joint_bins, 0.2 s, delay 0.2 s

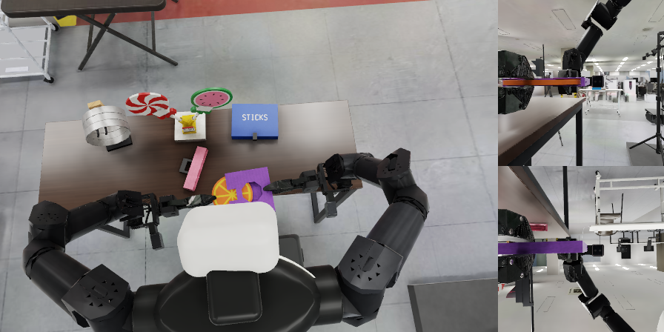R joints -64 -43 120 -64 61 -31 -74, 315 -105 101, -8 100 0, 0 0 100, 15. L joints -60 51 -116 -79 -55 -24 60, 304 70 101, 8 -100 -1, 0 1 -100, 7. Camera 38 -32 1269, 30 -2 -95, -11 -99 -1

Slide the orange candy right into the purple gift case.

128 128 128 128 128 128 128 0 129 123 130 126 132 131 121 0
